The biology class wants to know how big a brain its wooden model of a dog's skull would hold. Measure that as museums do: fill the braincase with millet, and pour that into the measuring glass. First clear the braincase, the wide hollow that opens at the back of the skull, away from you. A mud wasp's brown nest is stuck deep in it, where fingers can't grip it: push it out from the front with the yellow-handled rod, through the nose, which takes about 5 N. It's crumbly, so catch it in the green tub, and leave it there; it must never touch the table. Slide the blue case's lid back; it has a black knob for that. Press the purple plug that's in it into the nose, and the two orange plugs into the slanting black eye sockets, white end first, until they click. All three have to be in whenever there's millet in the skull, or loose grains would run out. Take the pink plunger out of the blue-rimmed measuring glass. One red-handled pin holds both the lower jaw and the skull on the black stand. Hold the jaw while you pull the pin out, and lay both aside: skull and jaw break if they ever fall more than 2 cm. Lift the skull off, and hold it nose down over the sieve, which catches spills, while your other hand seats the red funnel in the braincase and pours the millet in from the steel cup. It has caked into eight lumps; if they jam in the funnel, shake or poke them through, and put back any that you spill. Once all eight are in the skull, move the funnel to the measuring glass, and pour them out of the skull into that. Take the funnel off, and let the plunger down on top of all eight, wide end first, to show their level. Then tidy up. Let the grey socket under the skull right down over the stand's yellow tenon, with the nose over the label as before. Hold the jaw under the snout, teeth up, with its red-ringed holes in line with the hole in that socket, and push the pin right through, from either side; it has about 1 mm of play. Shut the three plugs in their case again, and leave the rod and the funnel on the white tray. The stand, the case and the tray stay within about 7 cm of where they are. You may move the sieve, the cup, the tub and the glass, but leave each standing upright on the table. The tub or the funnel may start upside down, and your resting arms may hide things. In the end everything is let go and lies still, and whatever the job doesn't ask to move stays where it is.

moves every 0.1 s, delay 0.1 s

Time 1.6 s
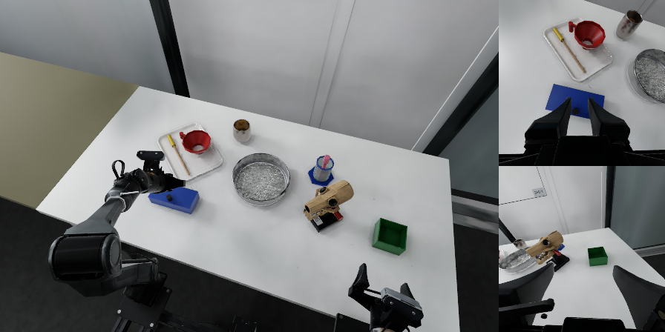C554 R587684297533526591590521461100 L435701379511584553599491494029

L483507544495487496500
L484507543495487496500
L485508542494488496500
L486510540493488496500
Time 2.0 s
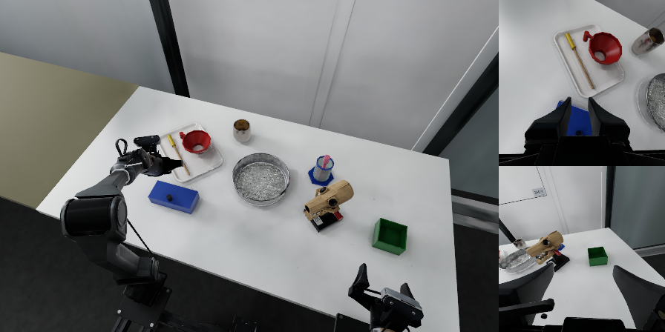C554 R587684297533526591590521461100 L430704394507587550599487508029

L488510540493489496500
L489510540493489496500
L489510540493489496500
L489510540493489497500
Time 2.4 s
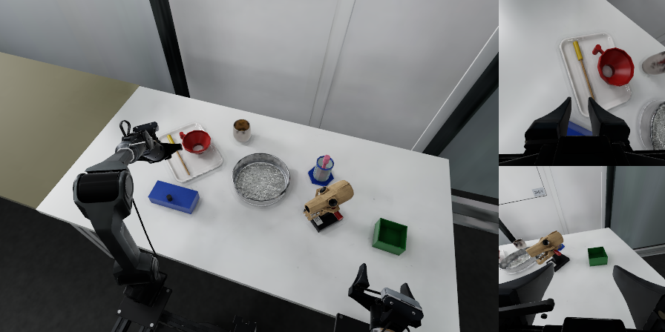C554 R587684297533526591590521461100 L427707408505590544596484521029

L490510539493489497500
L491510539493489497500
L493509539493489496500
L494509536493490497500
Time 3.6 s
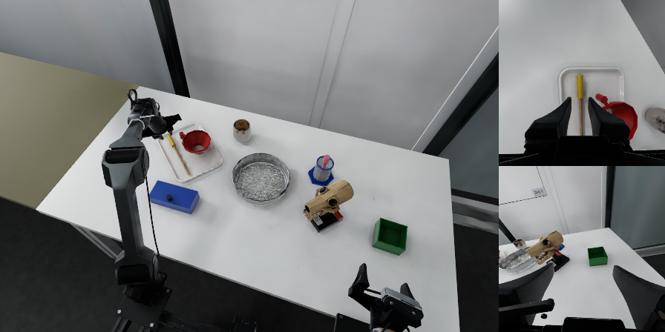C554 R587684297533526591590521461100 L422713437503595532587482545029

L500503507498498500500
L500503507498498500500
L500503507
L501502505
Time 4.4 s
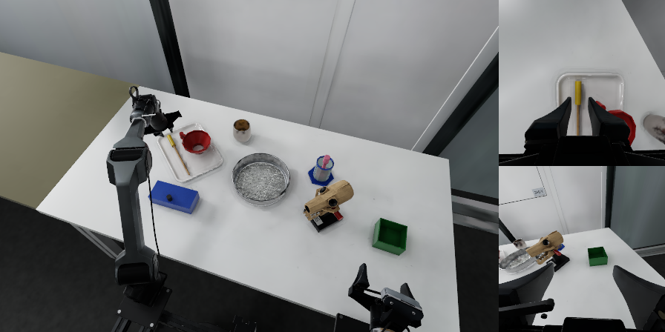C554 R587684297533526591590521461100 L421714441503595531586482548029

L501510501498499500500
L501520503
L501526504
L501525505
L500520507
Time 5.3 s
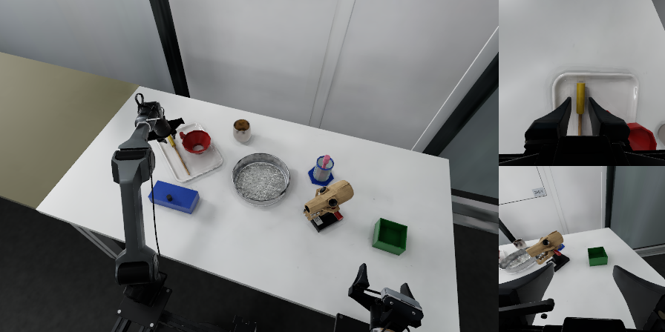C554 R587684297533526591590521461100 L422725442503596527585484549029

L500507507
L501506507
L501506507
L501505507
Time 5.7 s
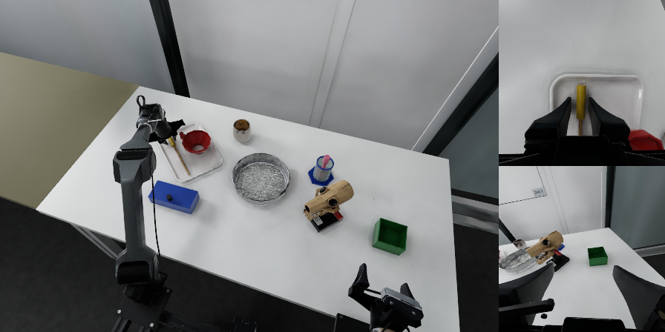C554 R587684297533526591590521461100 L422728443503596527585484549029

L500503506
L500501505
L500500504
L500500504
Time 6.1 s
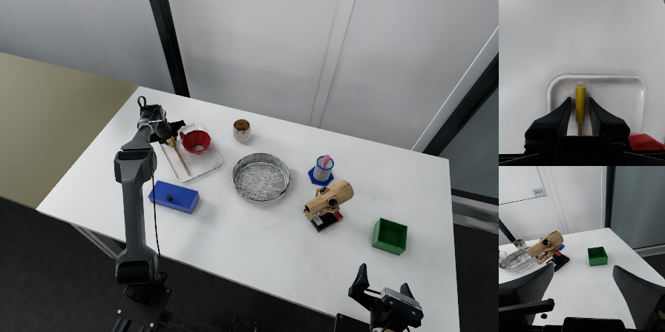C554 R587684297533526591590521461100 L422729443503596527585483549029

L500500503
L500500503
L500500503501500500478
L500500501500500500478
L500500500500500500491
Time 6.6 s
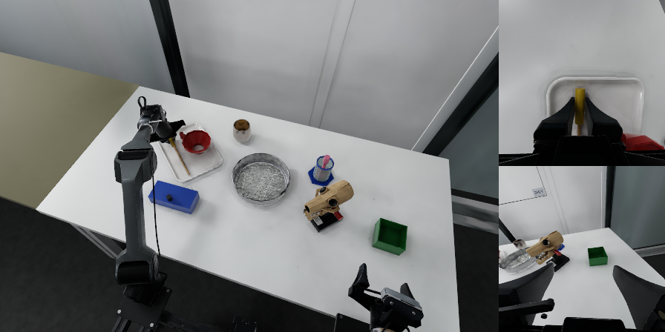C554 R587684297533526591590521461100 L422729444503596529585483549016

L500500500500500500491
L500500500500500500491
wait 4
L500487499
L500474499
L500469486496500499490
L499466473494500499490
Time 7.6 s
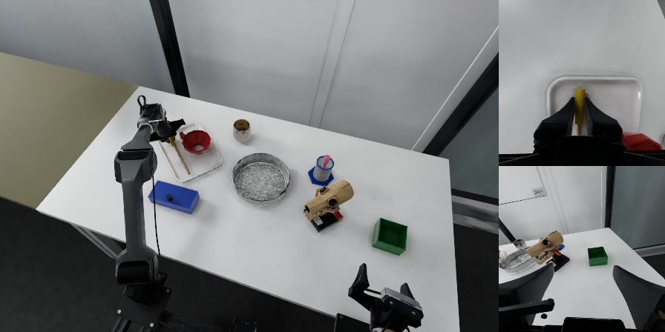C554 R587684297533526591590521461100 L422727444503596528585483549016

L499470466492501498490
L505476461491500498490
L509480458491499498490
L513480457491499498490
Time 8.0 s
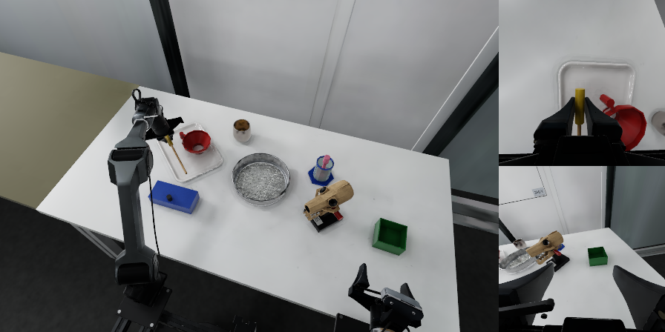C554 R587684297533526591590521461100 L423718434504598521585486550016

L510485471494499498490
L515485472495499498490
L520484469495498499490
L525482464494497499490
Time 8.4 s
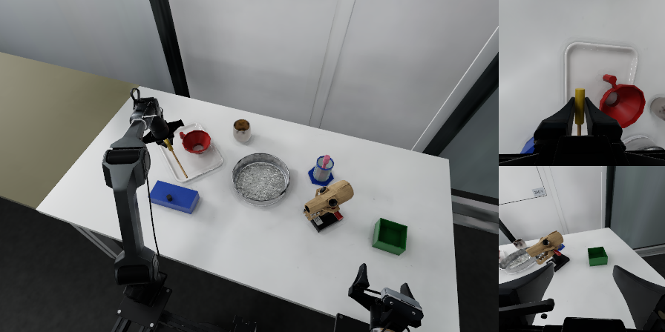C554 R587684297533526591590521461100 L426713424505599515585488552016

L519486473496498499490
L518487473496497499490
L521488469495497500490
L524486465495496500490
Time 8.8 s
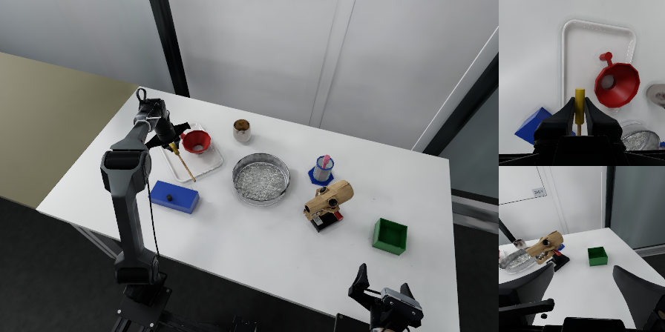C554 R587684297533526591590521461100 L434709416505599511583489555016

L519489474496497500490
L519490473496496501490
L521491469496495502490
L524490464496494502490
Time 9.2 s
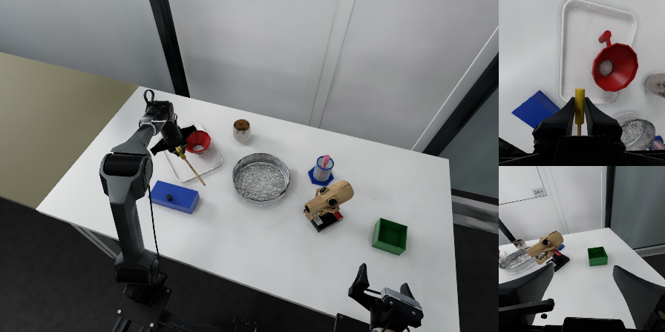C554 R587684297533526591590521461100 L441705408504600509581491559016

L519492473497496501490
L519495473497495501490
L521496469497494502490
L525497464496492503490
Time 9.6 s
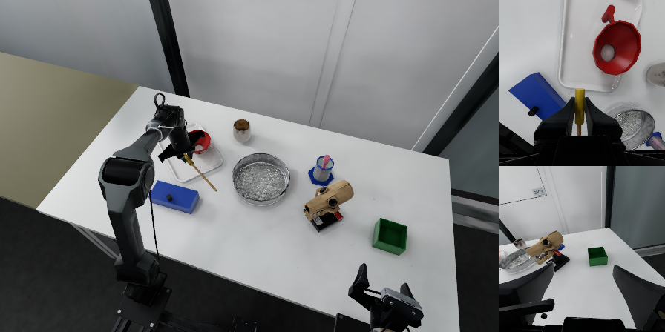C554 R587684297533526591590521461100 L448703399502600506578494563016

L519497474497494502490
L518500474498493503490
L520502471497492504490
L525504466497490505490
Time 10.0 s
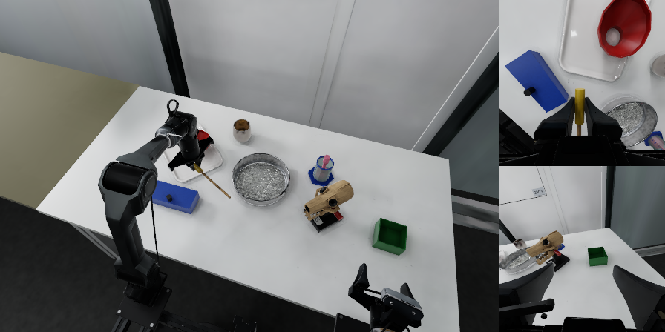C554 R587684297533526591590521461100 L456703390499600504573497568016

L518502475498493503490
L517506476499492504490
L519510475499491505490
L524513471499488507490
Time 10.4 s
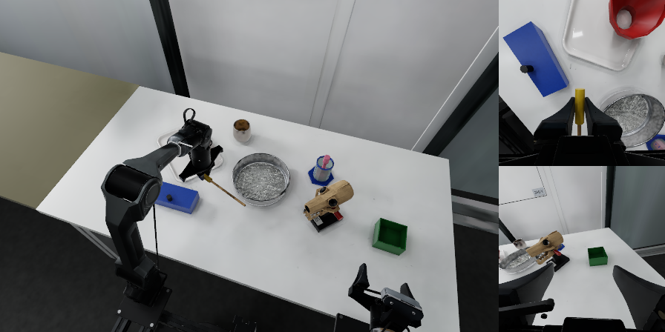C554 R587684297533526591590521461100 L464705382495600502567502574016

L517509479499492505490
L516514481500491505490
L517521480500491507490
L521527477500489508490
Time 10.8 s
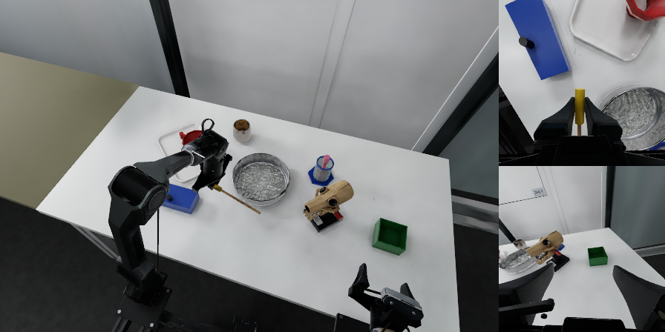C554 R587684297533526591590521461100 L472708375489599502559505581016

L515520483500492506490
L511521486499492507490
L508523487499493507490
L508524488499493508490
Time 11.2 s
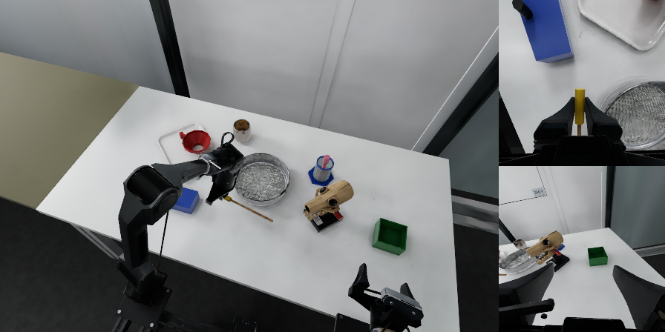C554 R587684297533526591590521461100 L478716369482598502551508586016

L508519490499495506490
L504516495499496505490
L501514498499497504490
L499512500499499503490
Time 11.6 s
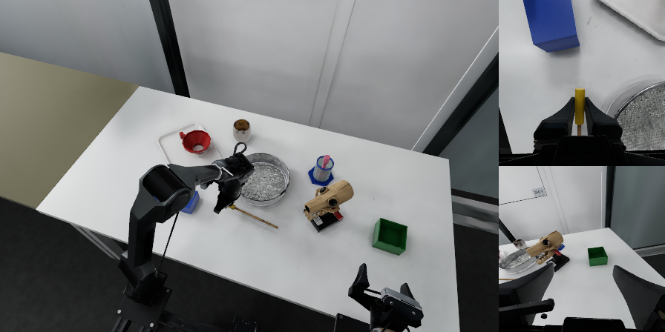C554 R587684297533526591590521461100 L481723366476597499546512588016

L498511500499499503490
L498509500
L499509500499499502490
L499506500
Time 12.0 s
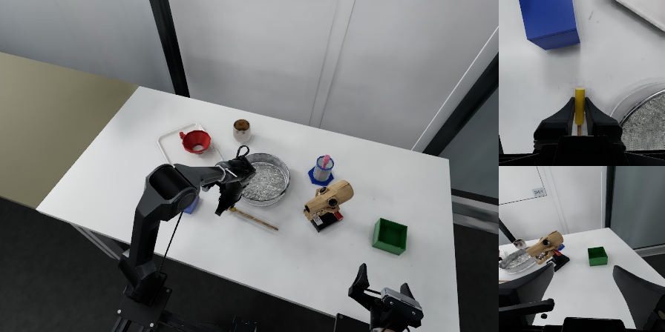C554 R587684297533526591590521461100 L481726366474596498544514589016

L499505500
L499505500
L499504500
L498503499
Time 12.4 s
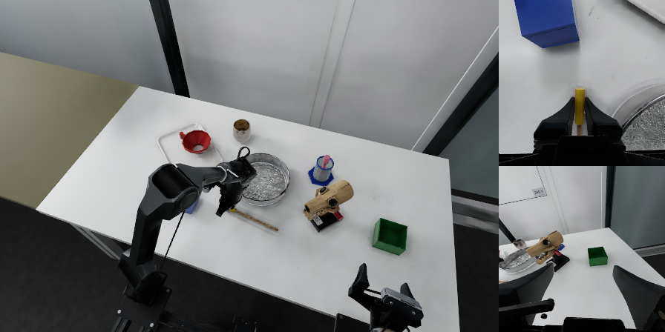C554 R587684297533526591590521461100 L481728366473596498544514589016

L498501499499500502514
L498501499499500502512
L497500499499500502508
L496500498
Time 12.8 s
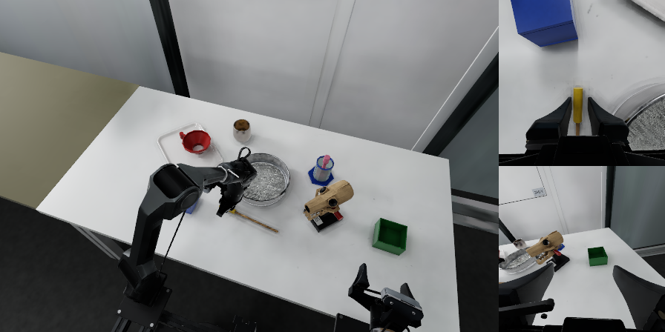C554 R587684297533526591590521461100 L481729366474596498544514589027

L497500498
L497500498
L498500498
hold
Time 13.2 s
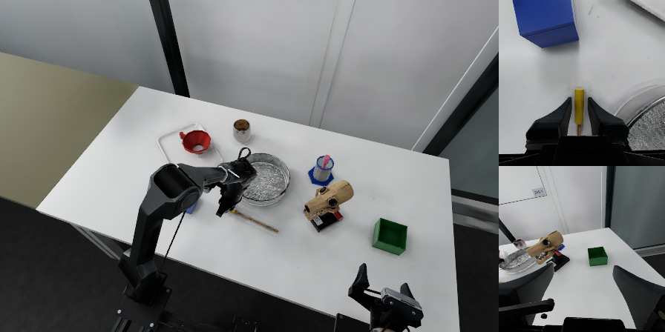C554 R587684297533526591590521461100 L481729366472596498544515589027

hold
hold
hold
R503503508494500502500 L504488500501500498500
R505506516488500504500 L509476500502501497500
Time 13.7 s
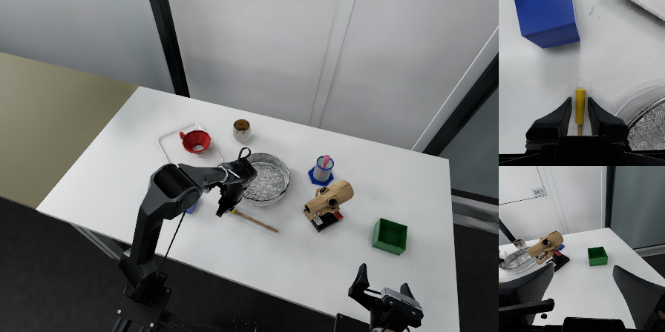C554 R587684297533528590590521461100 L481729366472596497544515589027

R507505522483500506500 L509471499504506494500
R508501526482499505500 L507471496505512491500
R509501525480499505500 L501482493504518492500
R510502523479500506500 L497492492503523494500
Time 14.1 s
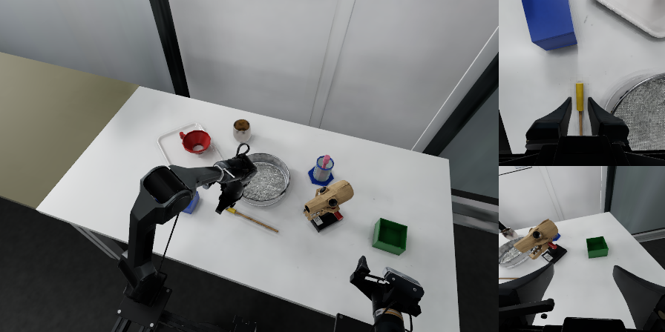C554 R589688303530548582588519456100 L482720365477597503550509586027

R521506519482503501500 L496498493502523495500
R532511515484506497500 L497499495502523496500
R533511511488506495500 L498499497502519497500
R535510514492503492500 L499499498502517497500
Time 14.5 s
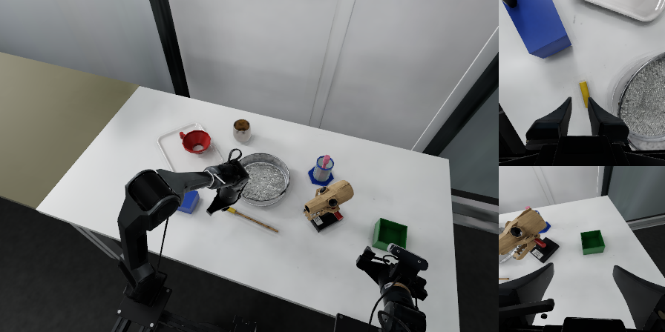C554 R595690309532565569585512449100 L480719363482598508569506572027

R538511516495501491500 L499499498502517497500
R540513518496499489500 L499499498502517496500
R530508514498499492500 L500499499502513497500
R521513518499498494500 L500499500502513497500
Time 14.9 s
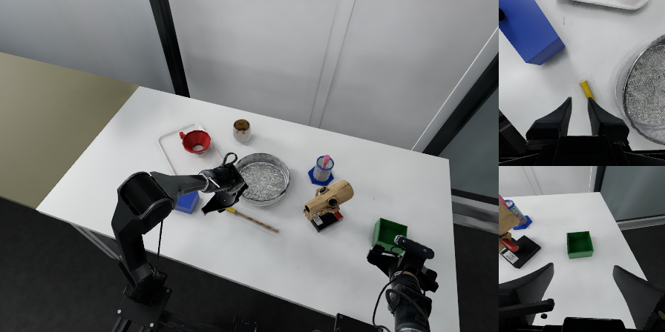C554 R606696314539568562585499447100 L479720362485598511580505560027

R512510514500498496500 L501498501502509497500
R509503510502497499500 L501498501502507497500
R509511514501494500500 L501498501502509497500
R512521520500491501500 L499499500502513497500
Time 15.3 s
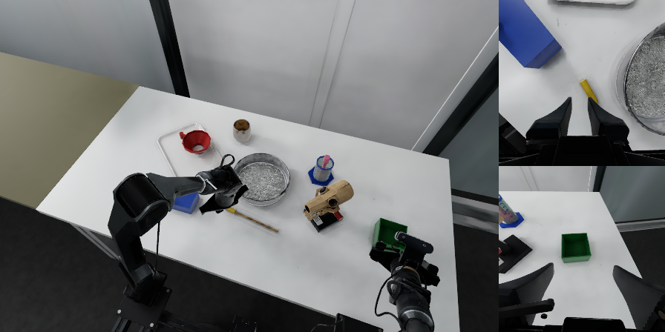C554 R610699317541568561585496448100 L479719362487598513585504553027

R505531525500487504500 L498499499502518497500
R495534525500486506500 L498498499502521496500
R493523517501490505500 L499498501502516496500
R497510510502495502500 L499498501502518496500
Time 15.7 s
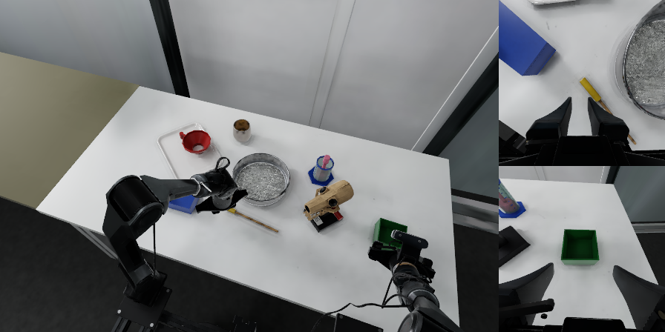C554 R611710323530571564591499459100 L478719361491598515593502536027

R501502506 L500498500502520496500
R502500503 L499498500502523495500
R502500502 L500498501502524495500
R502500502 L501498501502524495500
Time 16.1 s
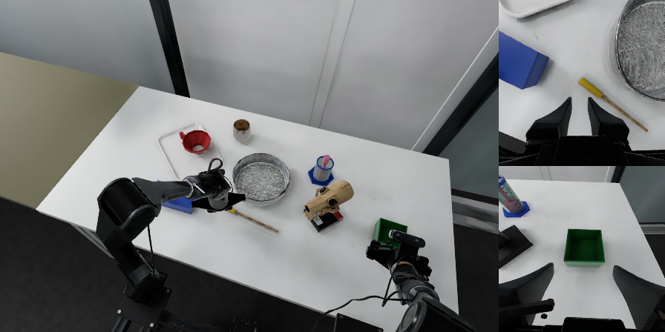C554 R610711325528570566592500461100 L477719361497598517599500515027

R502500502 L501498502502524495500
R502500501 L502497502503524494500
L502497503503524494500
L502497503503524494500
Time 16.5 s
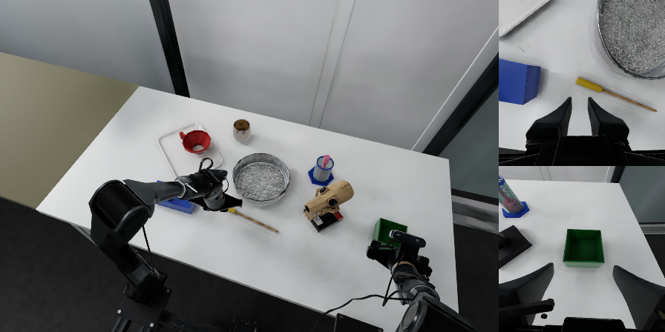C554 R610711325528570566592501461100 L477719361505598517599497487027

L502497504503524495500
L502496505503524495500
L502496505503524495500
L502496506504524495500
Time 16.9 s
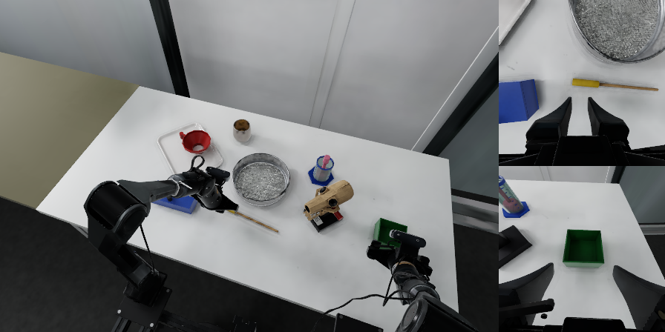C554 R610711325528570566592500461100 L477719362513598514592493461027

L502496506504523495500
L502496506504523495500
L502496507504523495500
L501496506503523495500
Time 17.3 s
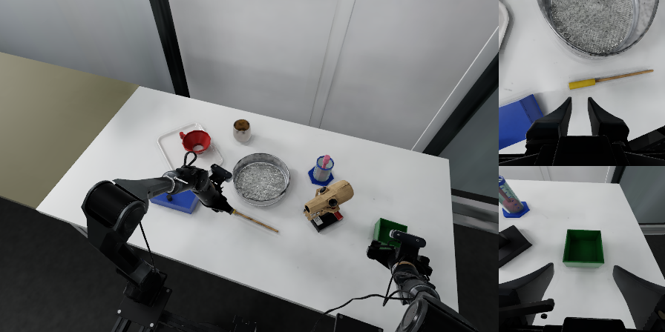C554 R611711325528570566592500461100 L477718363521597511577490437027

L502497506502524496500
L502497507502524496500
L502497507502524496500
L502497507502523496500
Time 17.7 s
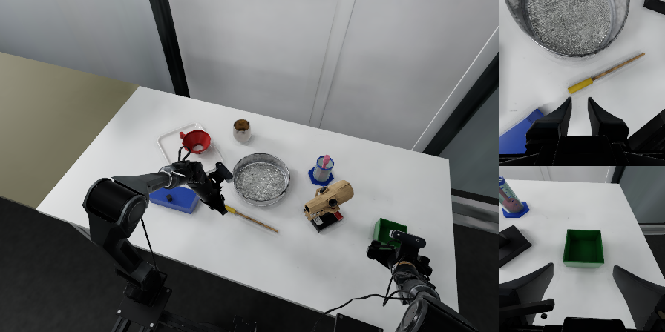C554 R611711325528570566592500461100 L478717365527596506557489418027

L502497507502523496500
L502497507502523496500
L502497507502523496500
L502497506502523496500
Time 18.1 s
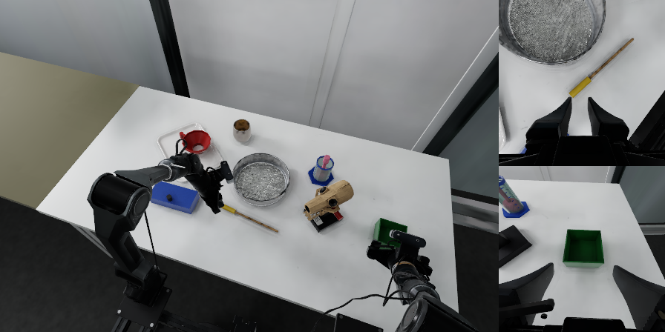C554 R611711325528570566592500461100 L478717367531595499532488406027

L502497506502523496500
L502497506502523496500
L502497507502523495500
L501497507502523495500
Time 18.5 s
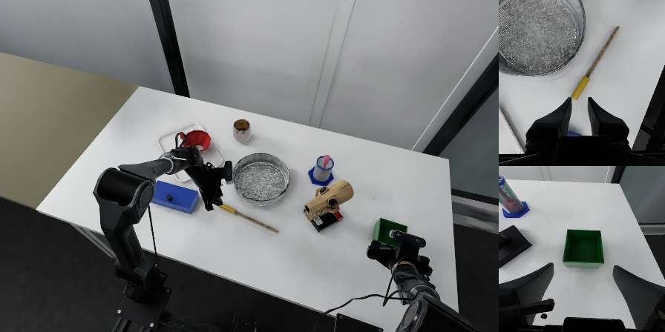C554 R611711325528570566592500461100 L479716368532594491506489401027

L501497506502524496500
L501497505502524496500
L501497505502524496500
L499498505501522497500
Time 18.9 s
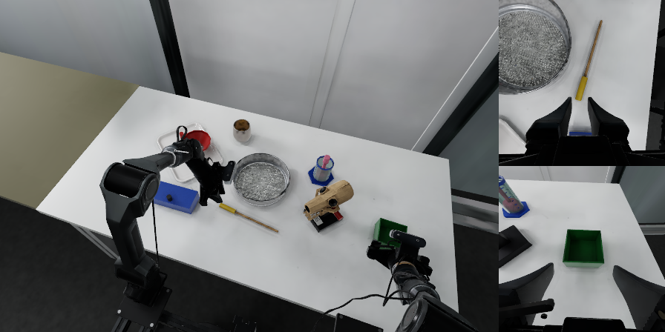C554 R611711325528570566592500461100 L480716370533593484478491403027

L498498505501521497500
L498499503501513498500
L498499501501507498500
hold
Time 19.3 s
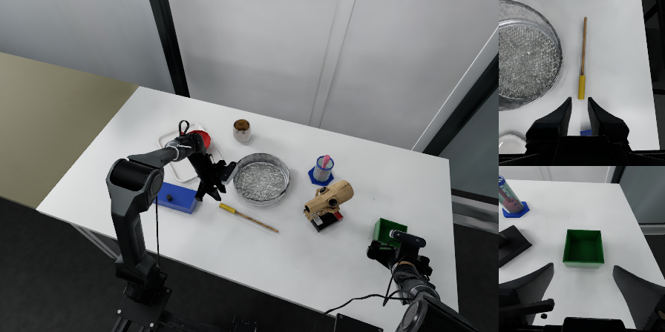C554 R611711325528570566592500461100 L480715371531592478459492409027

hold
hold
hold
hold
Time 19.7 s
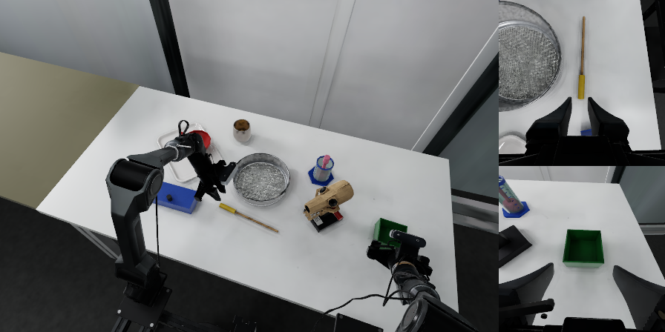C554 R611711325528570566592500461100 L479715371531592478458493410027

hold
hold
hold
hold
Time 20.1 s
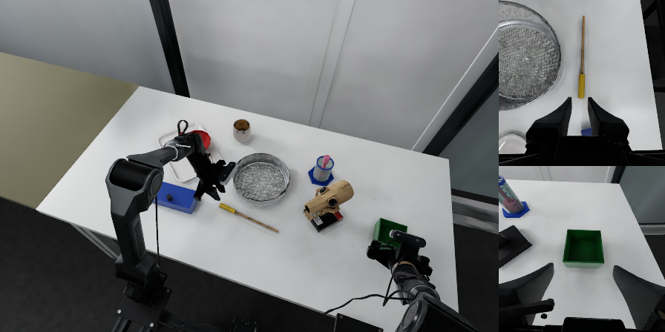C554 R611711325528570566592500461100 L479715371532592478458493410027

R502506506 L504508497498500500500
R504512512 L507517494495501500500
R505515515 L509523492495501500500
R505513515 L510523492496501500500
R504511513 L509520494498501500500
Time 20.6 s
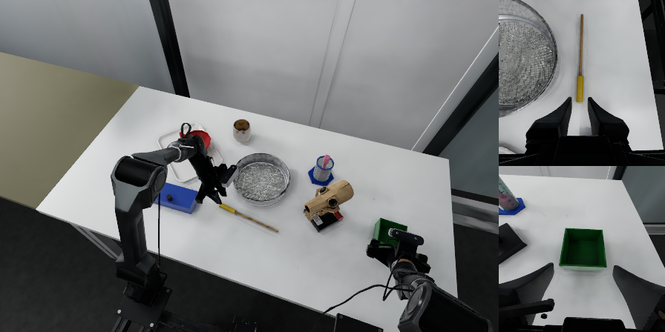C554 R612716328527570566592500462100 L481720369532591473457488410027

R502506509 L506513497
R501505508 L505511497
R501504508 L504511497
R501505508 L504512497
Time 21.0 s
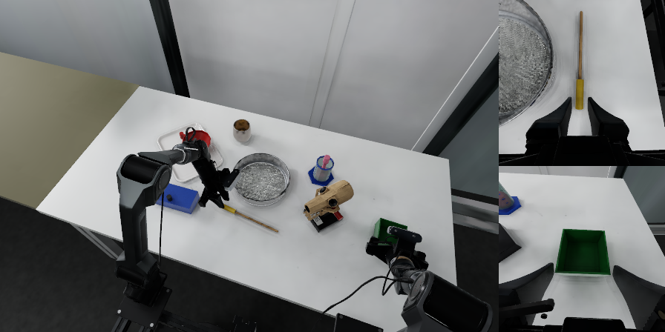C554 R613718331527570566592500462100 L482724368532590471457487411027

R501505507 L504512497
R500504506 L504510498
R500504506 L504510498
R501504507 L504510497
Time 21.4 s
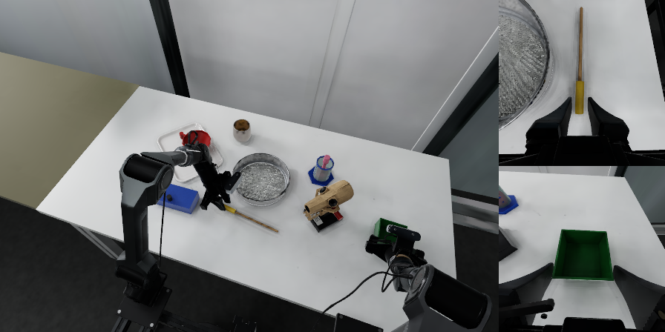C554 R614720332527570566592500462100 L483727367532590471457487411027

R500503505 L503508498
R500501503 L502505499
R499499502 L502503499
R499499502 L501503499
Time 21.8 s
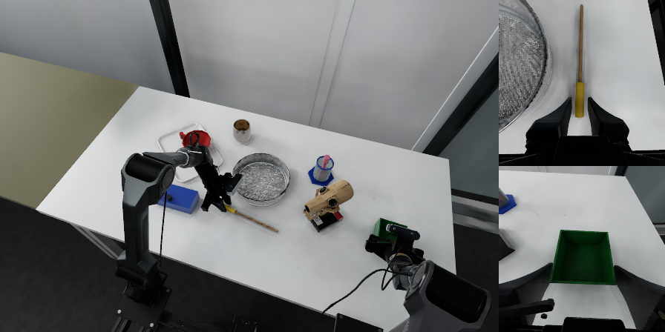C554 R614721333527570566592500462100 L484728367532590471457487411027

R499499501501500500473 L501503499
R498499501500500500473 L501503499
R499500501500500500485 L501502500
R499500500500500500489
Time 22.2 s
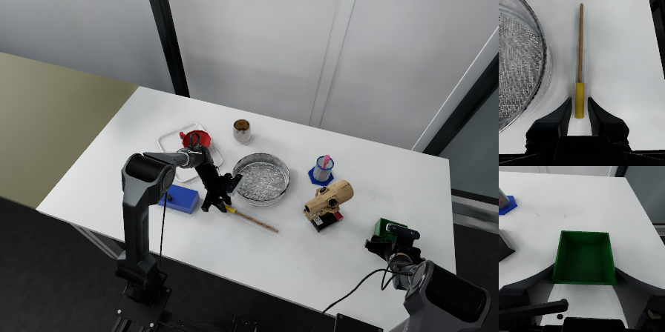C554 R614721334527570566593500462084 L484729366531591472457487411027

R500500500500500500489
R500500500500500500489
L500500500499500500479
L500500500499500500479
